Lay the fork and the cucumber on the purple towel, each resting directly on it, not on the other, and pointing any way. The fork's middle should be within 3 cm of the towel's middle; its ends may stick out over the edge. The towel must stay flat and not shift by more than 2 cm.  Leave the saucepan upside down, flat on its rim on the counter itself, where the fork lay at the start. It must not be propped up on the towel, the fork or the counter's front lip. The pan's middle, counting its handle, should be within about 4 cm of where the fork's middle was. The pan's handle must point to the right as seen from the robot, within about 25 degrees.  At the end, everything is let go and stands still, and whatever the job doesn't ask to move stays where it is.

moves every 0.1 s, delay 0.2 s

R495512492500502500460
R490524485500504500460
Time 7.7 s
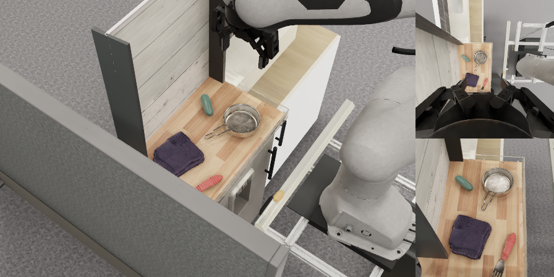C556 R521701437503600500581497441085e614617366

R488530481500506501460
R485538476500507501462
R484542474500508501471
R483545472500508501480
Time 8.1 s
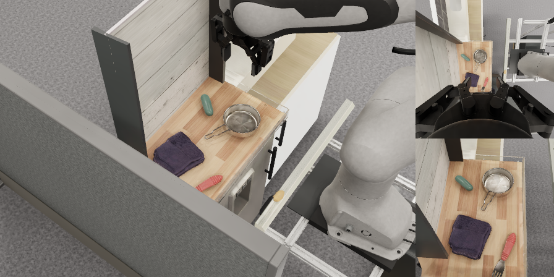C556 R519705434503600500579498439059e613616366

R486536477499507500489
R486536477499507500500
R485537477499508501500
R483542474499509501500
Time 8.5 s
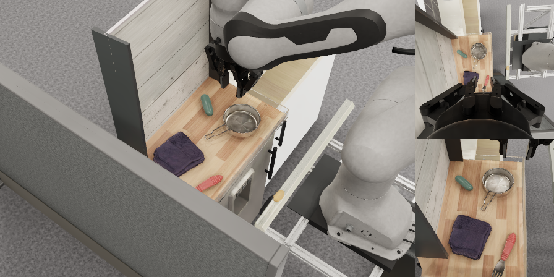C556 R515716428503600500576498435035e611615368

R487536478499507501500
R487537477499507500500
R485538476500508501500
R483542473500509501500
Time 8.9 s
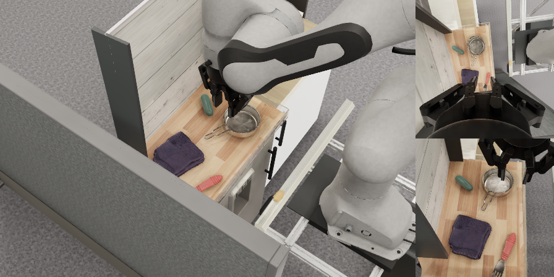C556 R512725422502600500572499430035e606613370

R487536477499507500500
R487538477499507500500
R486539477499508501500
R484543474499509501500
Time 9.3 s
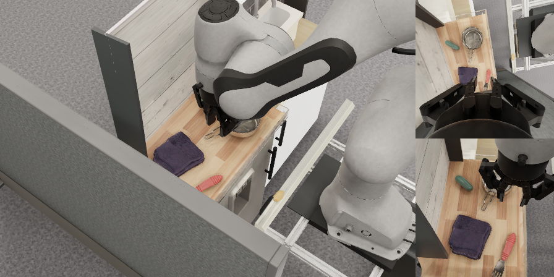C556 R508734416501600501567500426035e599611373

R488537477499507500500
R489540478499506500500
R490541481499506500500
R491541482499506500500
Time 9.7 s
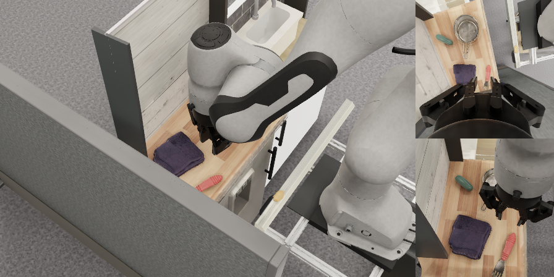C556 R504744411500600501563501422035e590609377

R493540483498505500500
R495531488499504499500
R497527493499503499500
R497523496
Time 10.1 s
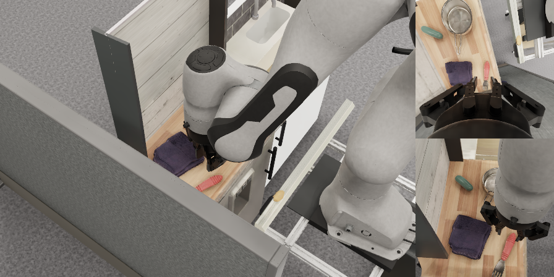C556 R501754406500600500559500419035e580609382

R496520498
R496518499
R496517498
R496516498
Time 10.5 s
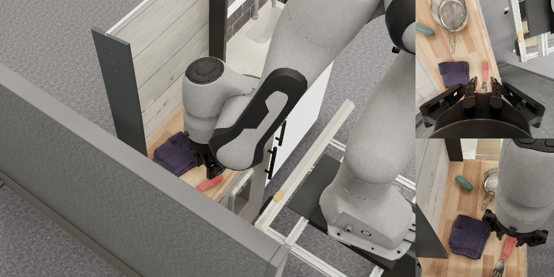C556 R501759405500600500558500419035e573609386

R496516498
R496516498
R497513498
R497510498
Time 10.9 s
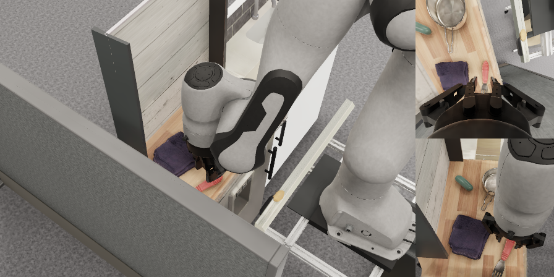C556 R501762405500600500558500419035e569610389

R497507498
R497505498
R497505498
R498504498
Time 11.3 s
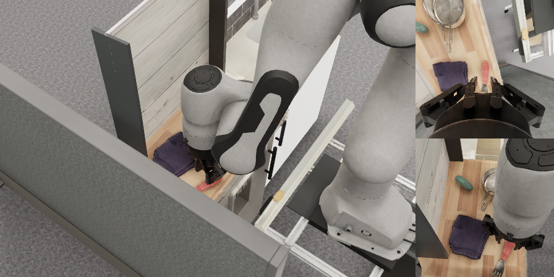C556 R501764404501600500558499418035e567611390

R499504499
R500502500
hold
hold
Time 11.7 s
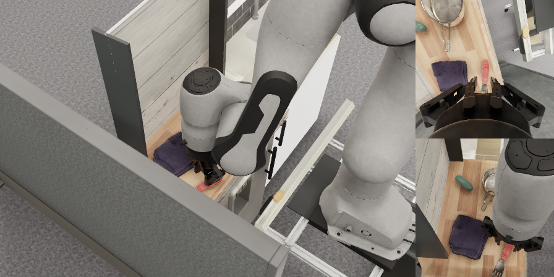C556 R500765404500600500557499418035e565611391

hold
hold
R503507500
R506514500
R508519499
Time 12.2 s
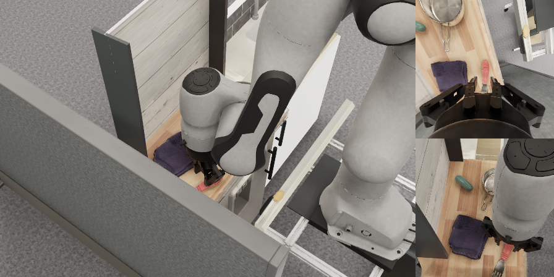C556 R500765404500600500557499418035e564611392

R510519499500501500500
R508518500
R506516501
R504514500
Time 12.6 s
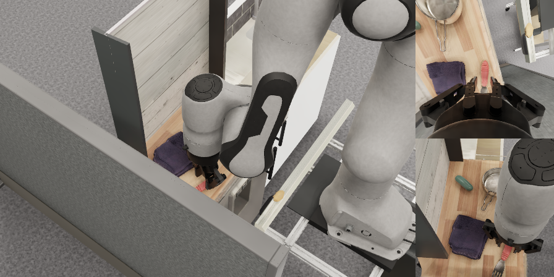C556 R501769404500600500558500418035e561613395

R503512499
R502511498
R500511499
R499509500
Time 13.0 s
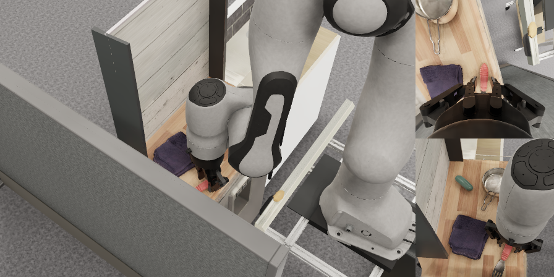C556 R502773404500600500557500418035e557614398

R499506500
R499504500
R499502501
hold
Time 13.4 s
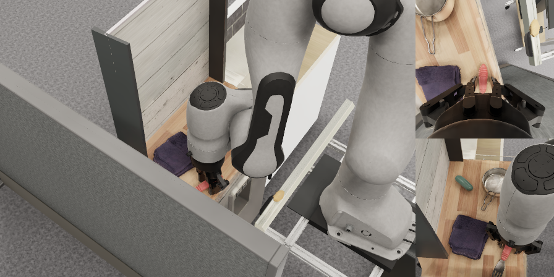C556 R503775404500600500557500418035e554616400

hold
hold
hold
R500500500500500500465
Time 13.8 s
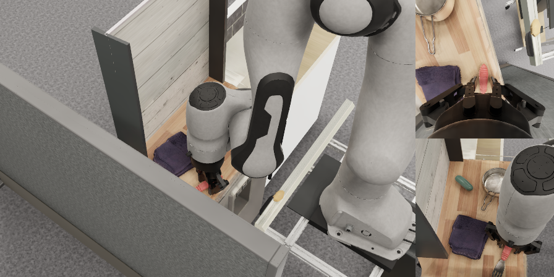C556 R502776404500600500557500418035e554616400

R500500500500500500465
R500498500500501500468
R498499504500502500477
R498499504499501500479
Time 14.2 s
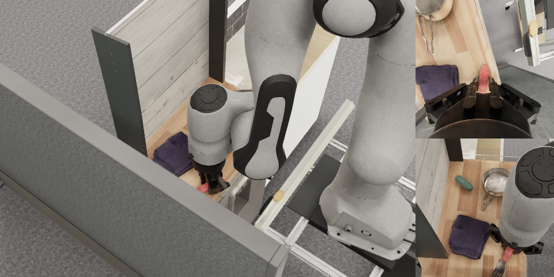C556 R503775403500600500558500418022e554615399

R500500503499501500479
R501500502499501500479
R501500502
hold
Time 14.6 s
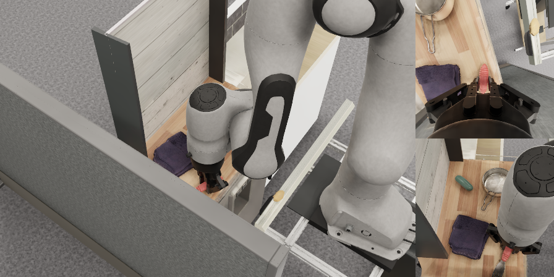C556 R502775403500600500557501418021e554615399

hold
hold
R501487500
R501475500
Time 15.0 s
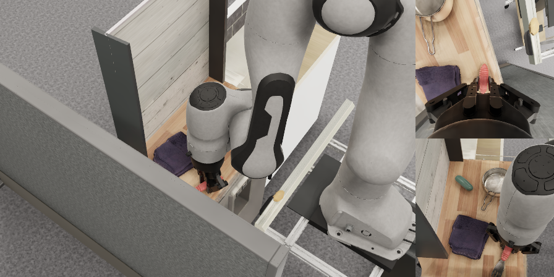C556 R502775403500600500556500417021e555615399

R501462504501501499490
R502451510503502499490
R495456522504509499490
R489466532504516499490
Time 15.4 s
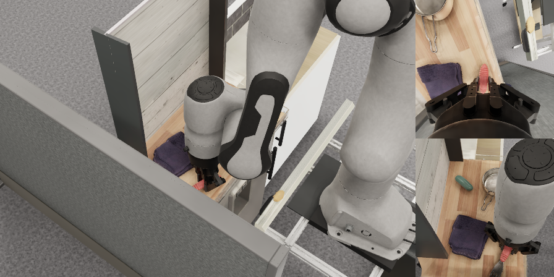C556 R501771403499600497554498416021e558614397

R493479528503514498490
R489490530501518498490
R486496531500521497490
R488498525500518497490
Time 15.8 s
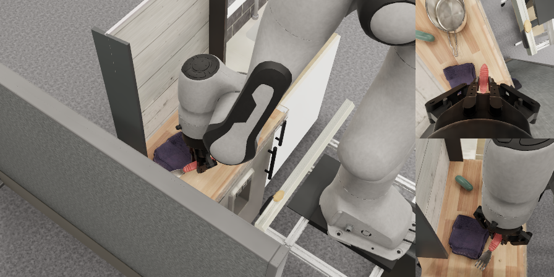C556 R497762411497600500544501410021e566611392

R488507523500516496490
R490514519500514496490
R491518517500513496490
R493517514500511497490
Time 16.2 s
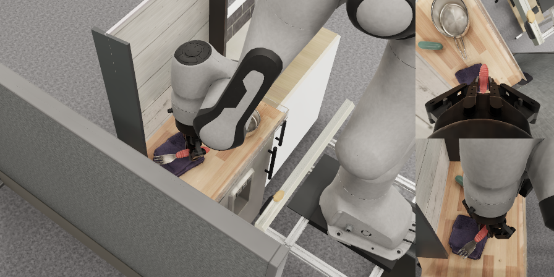C556 R493761418497600500528501404021e564612395

R495517510500507498490
R496515507501504499490
R497513504501503499490
R498512503
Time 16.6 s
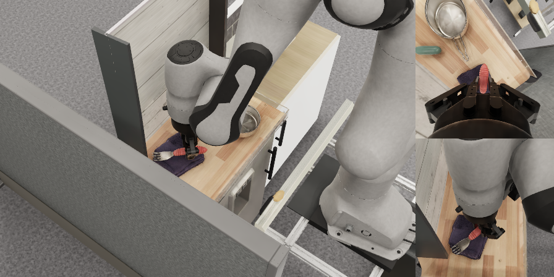C556 R491766421499600499520499402021e559614402

R498511502
R497511502
R497510501
R497507501
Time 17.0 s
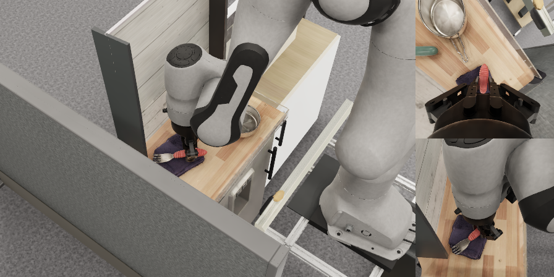C556 R491769422500600498518498402021e556616405

R498504501
R498502501
R498500502
R498500502
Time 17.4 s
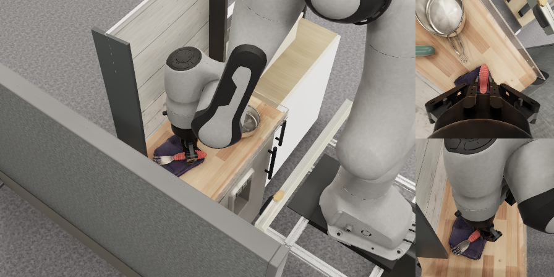C556 R491772422500600497518497402021e554617407

R498500502
hold
hold
hold
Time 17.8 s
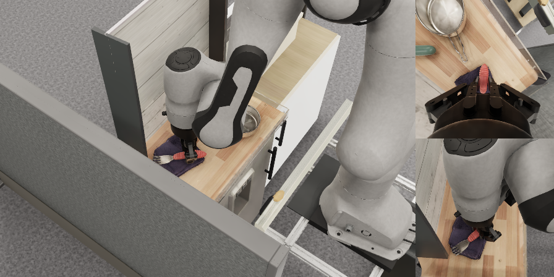C556 R491772422500600499518499402021e554617407

hold
hold
R500500500500500500514
R500500500500499500508
